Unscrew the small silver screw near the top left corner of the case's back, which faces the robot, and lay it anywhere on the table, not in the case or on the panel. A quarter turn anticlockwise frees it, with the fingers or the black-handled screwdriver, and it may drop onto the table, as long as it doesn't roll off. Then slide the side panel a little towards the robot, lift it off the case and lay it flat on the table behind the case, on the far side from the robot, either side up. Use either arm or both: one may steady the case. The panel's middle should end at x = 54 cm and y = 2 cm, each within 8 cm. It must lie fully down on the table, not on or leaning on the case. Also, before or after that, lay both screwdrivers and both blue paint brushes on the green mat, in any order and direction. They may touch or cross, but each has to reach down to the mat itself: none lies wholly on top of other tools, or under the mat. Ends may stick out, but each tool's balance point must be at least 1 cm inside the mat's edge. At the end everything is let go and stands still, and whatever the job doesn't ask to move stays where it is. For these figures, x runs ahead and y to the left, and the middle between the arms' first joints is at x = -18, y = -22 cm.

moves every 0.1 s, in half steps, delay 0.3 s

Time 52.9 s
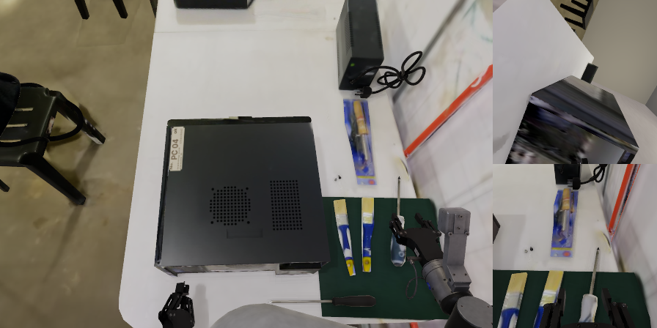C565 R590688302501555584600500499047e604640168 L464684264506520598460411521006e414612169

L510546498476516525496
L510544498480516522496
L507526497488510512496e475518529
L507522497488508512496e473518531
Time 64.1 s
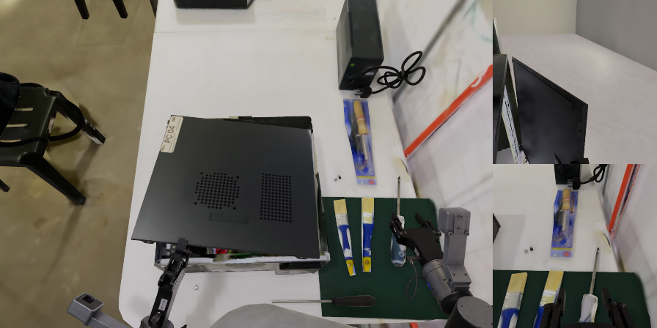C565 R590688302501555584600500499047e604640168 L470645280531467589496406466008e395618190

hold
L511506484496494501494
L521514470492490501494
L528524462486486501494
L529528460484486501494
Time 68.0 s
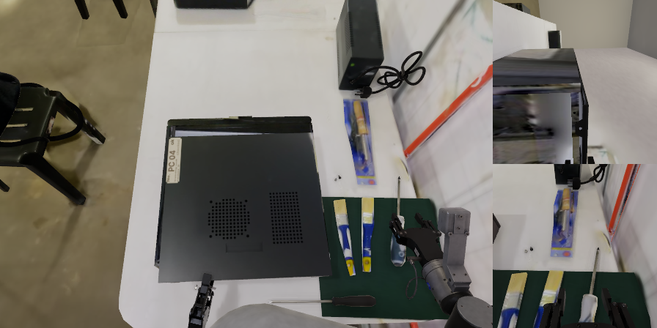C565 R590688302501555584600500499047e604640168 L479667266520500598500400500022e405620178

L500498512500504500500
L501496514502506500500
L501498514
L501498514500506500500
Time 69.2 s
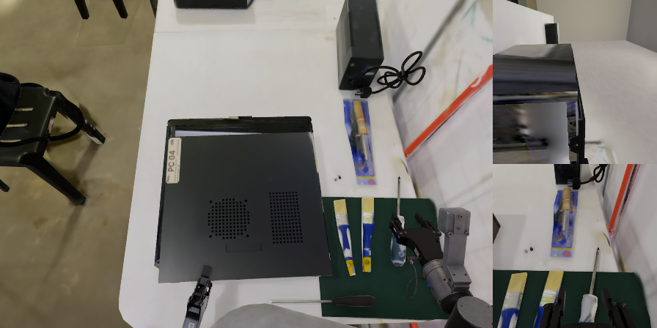C565 R590688302501555584600500499047e604640168 L479666271525499597500400499006e402621182

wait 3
L500482500508500500495
L500462498518500501495
L502442498527500501495
L502438500527500501495
L500438500526500499495
L500432500531500500495
L500436502529500501495
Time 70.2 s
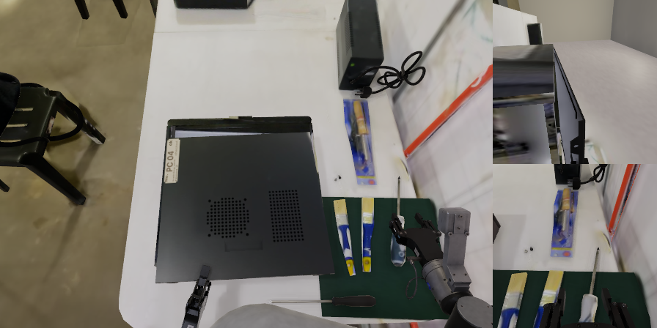C565 R590688302501555584600500499047e604640168 L479659270525488596501401487007e402621182

L500440502526500499495
L500460502516500499495
L500478502508500500495
L500488500e507498493
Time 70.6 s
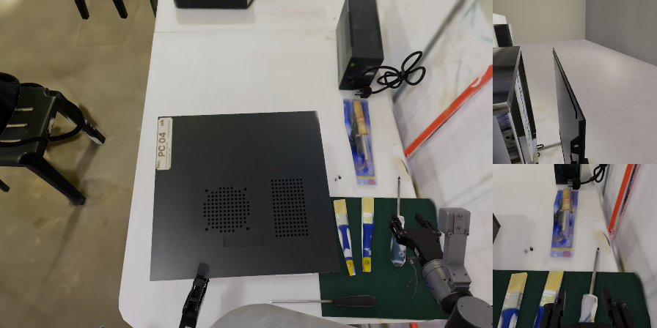C565 R590688302501555584600500499047e604640168 L479648270526472592501404471007e403621182

L502488500e507498493
L500488500
L500488500
L500490500
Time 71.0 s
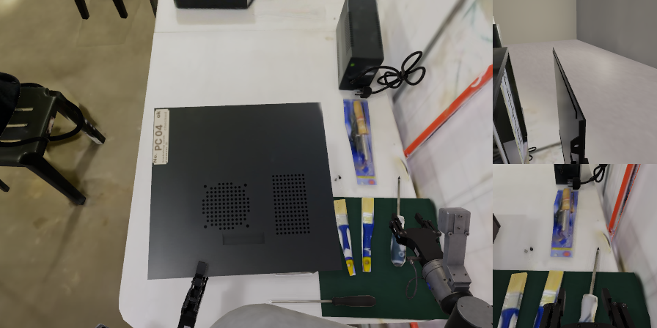C565 R590688302501555584600500499047e604640168 L479646270526468591501406467007e403621181

L500496500
hold
hold
hold
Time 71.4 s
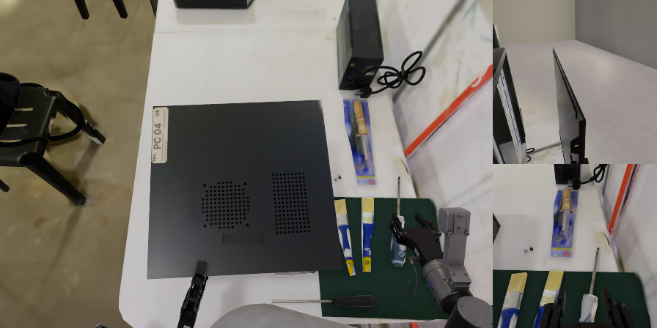C565 R590688302501555584600500499047e604640168 L479645270526467591501406466007e402621182

hold
L482496524500504500495
L464494545500508500495
L456490557500510500495
L457490555500512500495
L457490555500512502495
L472492536502508502495
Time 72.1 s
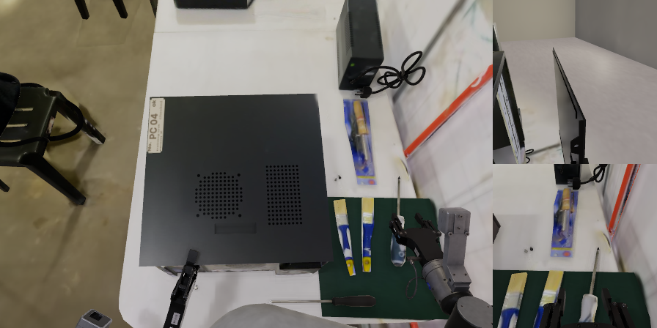C565 R590688302501555584600500499047e604640168 L473644277529467590499406466007e397618187

L472490538502506502495
L463494552498508500495
L458490559500510502495
L472492538500508502495e493480507
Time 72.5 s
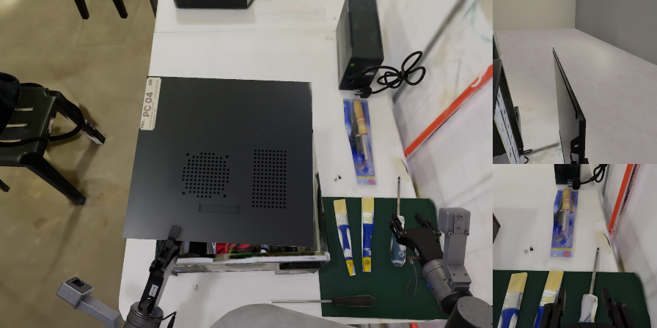C565 R590688302501555584600500499047e604640168 L467642285534467588497406466007e391613194

L475496541500506502495e500492498
L466502557498504502495
L462498568498506502495
L476496545
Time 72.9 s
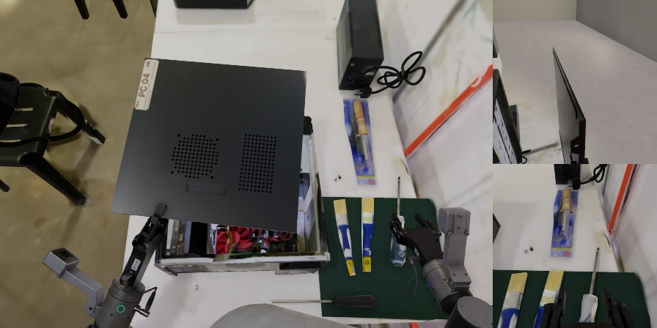C565 R590688302501555584600500499047e604640168 L460641295540468586494406467007e387609199

L480498546500504502495e507522493
L479504563498504500495e509536494
L472498577500502502495
L481496552
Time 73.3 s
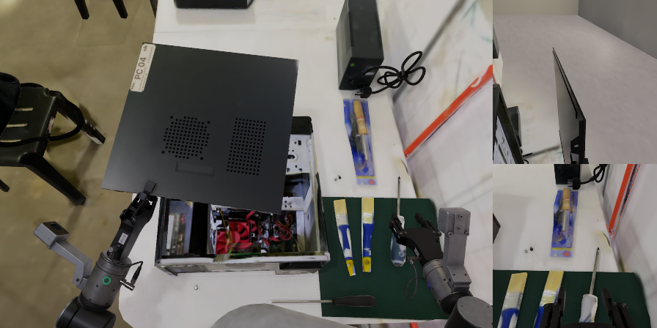C565 R590688302501555584600500499047e604640168 L455641305544469584494405469007e386609202

L489498551500502502495e503530516
L492504567496502501495e506542521
L488502578
L492500552
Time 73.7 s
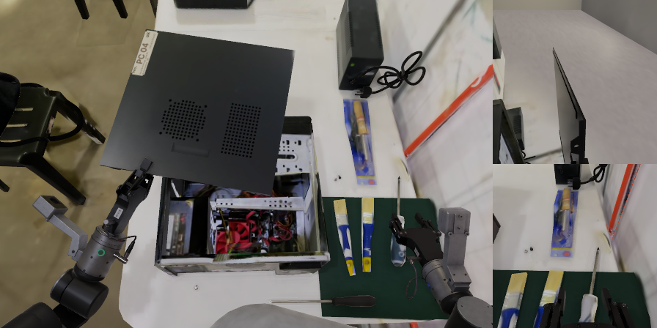C565 R590688302501555584600500499047e604640168 L452641316547471583494405470007e386614204

L498502553498500500495
L500508567494500499495e513548528
L500506577496500501495e520562529
L494498554
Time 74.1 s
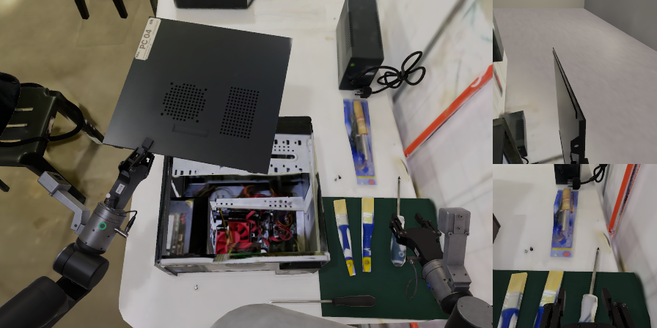C565 R590688302501555584600500499047e604640168 L451642328547472584494404472007e387621210

L496498554500500500495
L500508565
L498506578496500501495e528558542
L496498556e532556518
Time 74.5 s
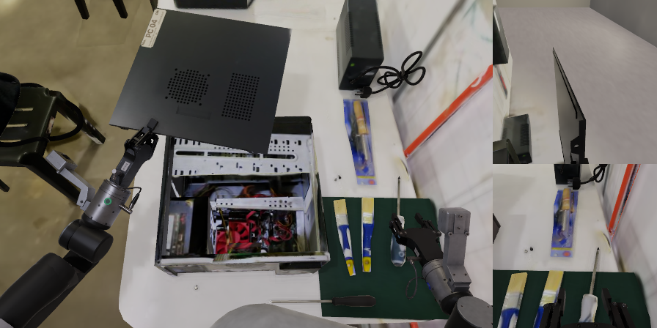C565 R590688302501555584600500499047e604640168 L451644340548475584495403474007e389629216

L492494556
L495500570498498498495
L498504578
L498498553e531536533
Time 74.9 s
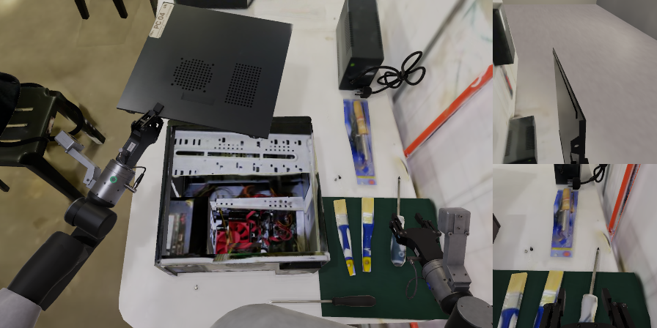C565 R590688302501555584600500499047e604640168 L452646352550478584495403477007e393638223

L498498553498500498495e535538532
L495504568
L493500581498498498495
L498498555
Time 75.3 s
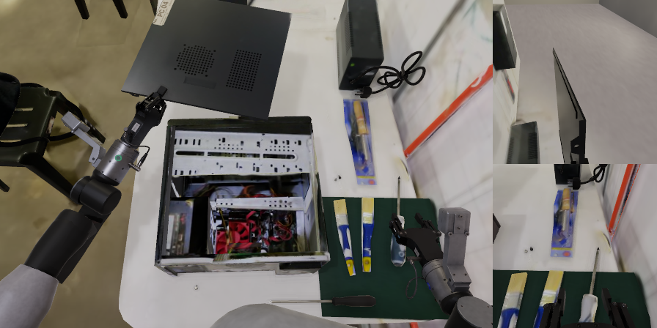C565 R590688302501555584600500499047e604640168 L453648363550480584496402479007e398643232

L499504551496500499495e530518539
L499518561494500499495e538520550
L496520574494498499495
L495506552
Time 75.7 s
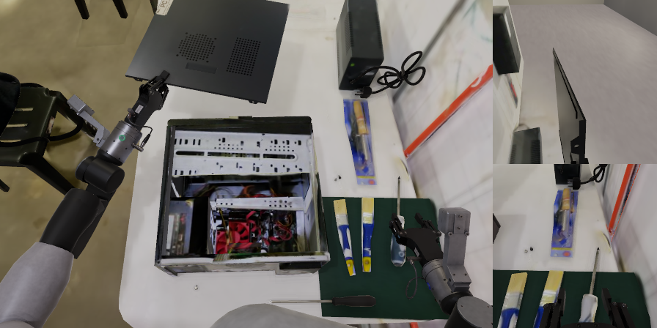C565 R590688302501555584600500499047e604640168 L453650375551482584496402482007e403648241

L499524539494500499495
L499546539488500500495
L499552539486498501495
L497552527488498502495
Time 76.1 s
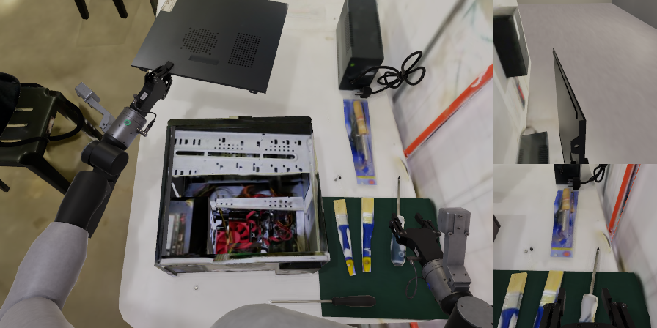C565 R590688302501555584600500499047e604640168 L453654386551486585497401486007e409650250

L499562514488500502495
L499560506488500500495
L499558504488498500495
L497562505488498502495
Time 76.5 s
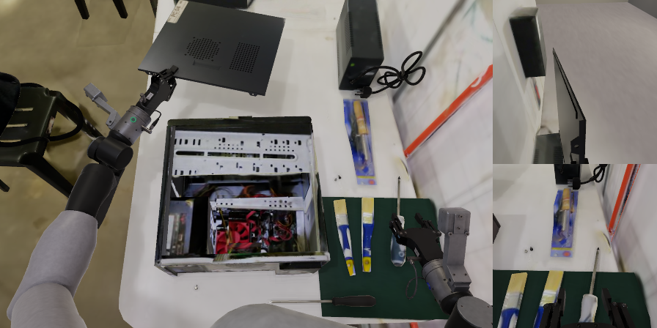C565 R590688302501555584600500499047e604640168 L453666392551495586500400495007e413650256

L497554505488500502495
L498542502492500500495e518508509
L496536503494498499495e520508507
L494520503
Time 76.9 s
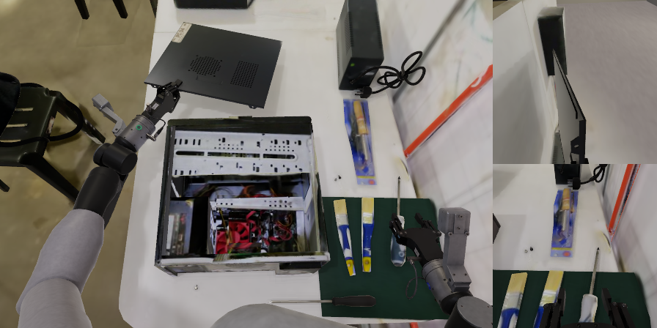C565 R590688302501555584600500499047e604640168 L453680392551504586502400503007e416651258

L494514503
L494518503498498498495
L496526501
L498514502
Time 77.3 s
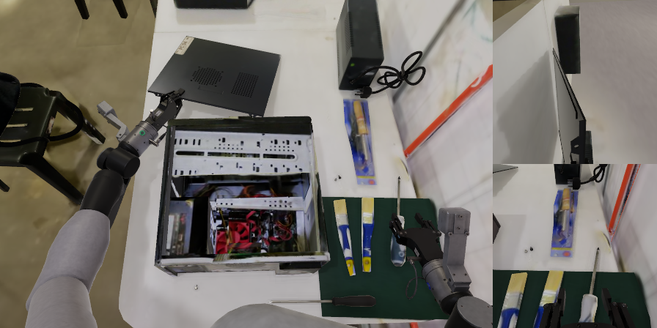C565 R590688302501555584600500499047e604640168 L453687391551508586503400507007e419652259

L498514500496500499495
L498518500
L498522498
L500522498496500501495
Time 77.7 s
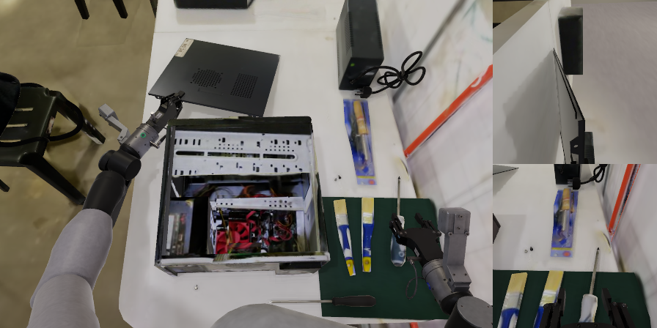C565 R590688302501555584600500499047e604640168 L453690391551508586502400508007e420653260

L498522498
L498520498494500501495
L498516498
L498510500
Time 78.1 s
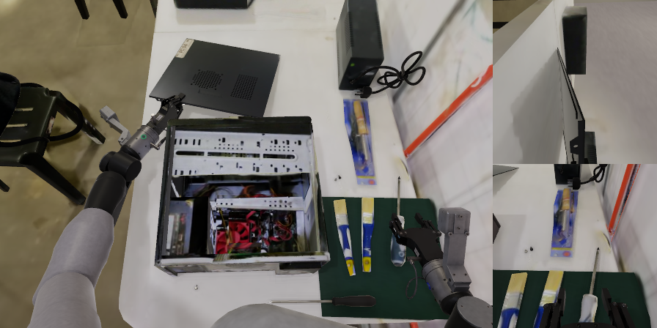C565 R590688302501555584600500499047e604640168 L453693391551509585502400509007e420652261

L498506500
L498506500
L498506500
L498506500
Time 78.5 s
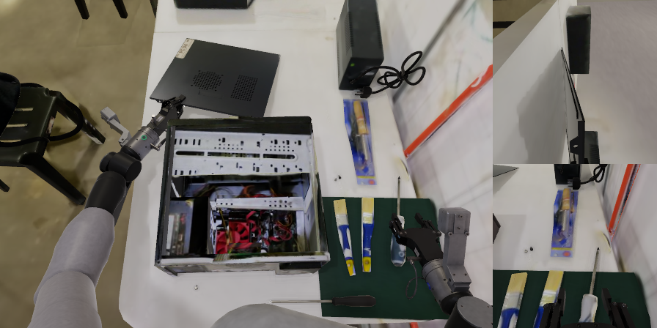C565 R590688302501555584600500499047e604640168 L453694391551510585503401511007e421652261

L498504500
hold
hold
hold
L498504498494500503540
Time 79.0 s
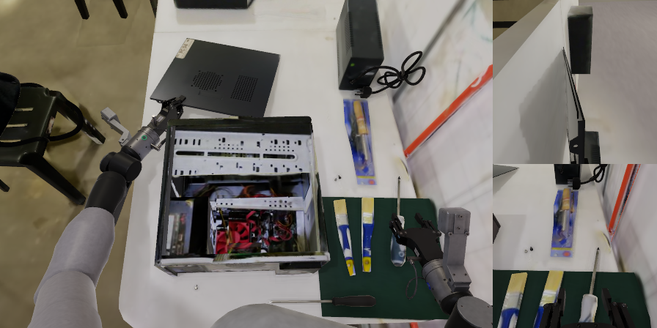C565 R590688302501555584600500499047e604640168 L453695391551511585503401511007e421652261

L498506498489500504540
L500500498486500503540
L498496500486498503536
L498496500487498505523
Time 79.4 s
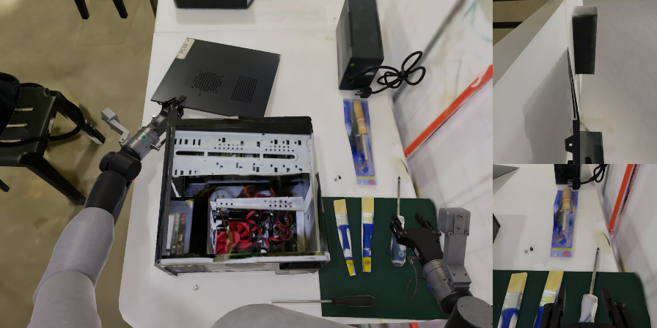C565 R590688302501555584600500499047e604640168 L453696391551515585504401515025e420652261

L498498498487500505511
L498500500487500505500
L496500501485500505500
L498498502480500504500
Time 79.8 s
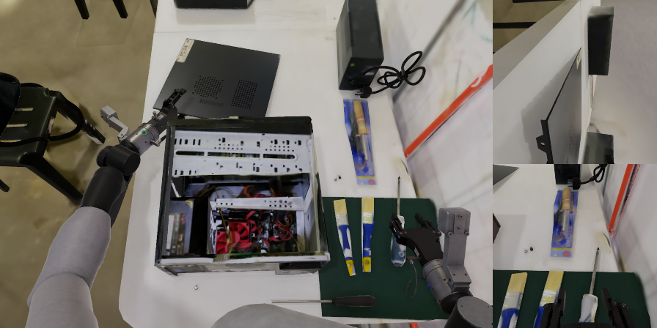C565 R590688302501555584600500499047e604640168 L453697390550526582507404527070e419652260

L497496505479500506500
L496496503479500506500
L496496501479500506500e515500514
L488494490488500502500e509510494
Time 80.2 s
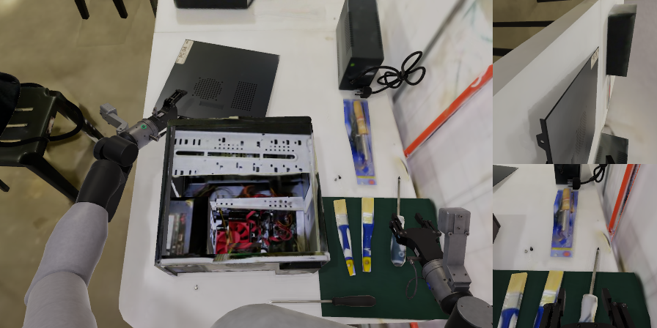C565 R590688302501555584600500499047e604640168 L452700389549543576512410543070e418651261

L486486480
L480496467
L477500466
L471486467
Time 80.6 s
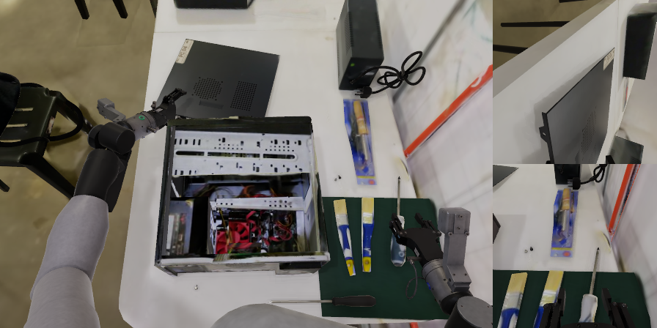C565 R590688302501555584600500499047e604640168 L451700388548551572514415551071e419651262

L467472467e489512461
L464456470e493514463
L466450470
L478468482
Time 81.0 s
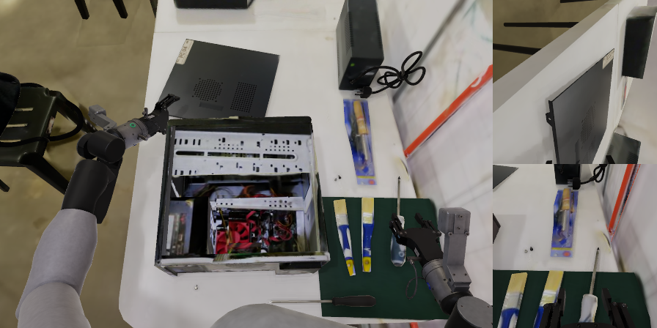C565 R590688302501555584600500499047e604640168 L447697382548551571513415551071e414652255

L489492494
L497504496
L497504496
L498502498
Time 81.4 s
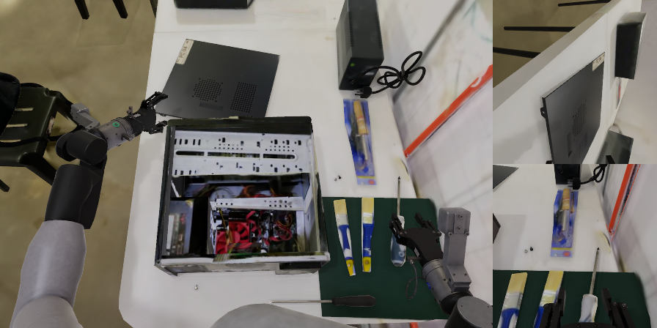C565 R590688302501555584600500499047e604640168 L442689378548550572513415551071e412652250

L498502498
hold
hold
hold
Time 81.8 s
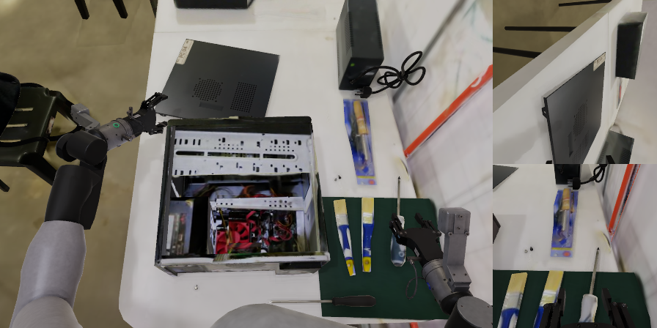C565 R590688302501555584600500499047e604640168 L441690377548551572513415551071e412652250

hold
hold
hold
hold
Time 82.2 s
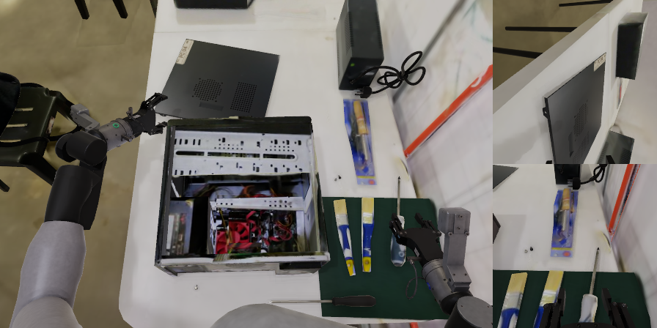C565 R590688302501555584600500499047e604640168 L441690377548551572513415551071e412652250

hold
hold
hold
hold
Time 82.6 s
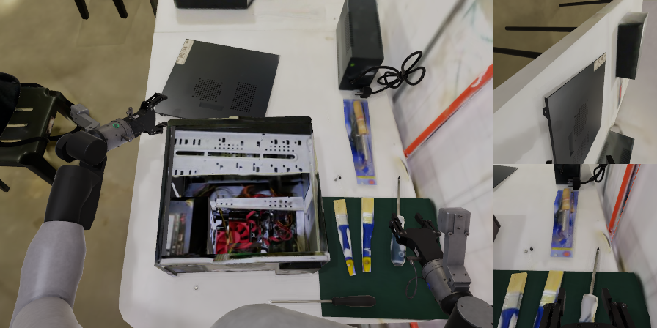C565 R590688302501555584600500499047e604640168 L441690377548551572513415551071e412652250

done
